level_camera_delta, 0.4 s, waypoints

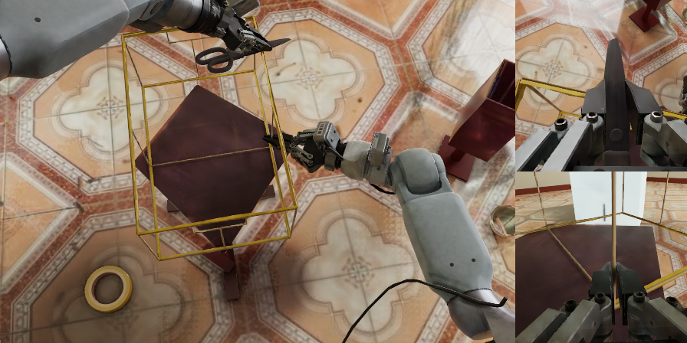R 21 867 449, -92 17 34, 35 -1 94, 5. L 16 722 568, 65 73 21, 39 -8 -92, 16. Camera 1186, 0 92 40, 100 0 0

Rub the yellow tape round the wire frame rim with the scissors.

R502508499498500498495 L505505466498512501484
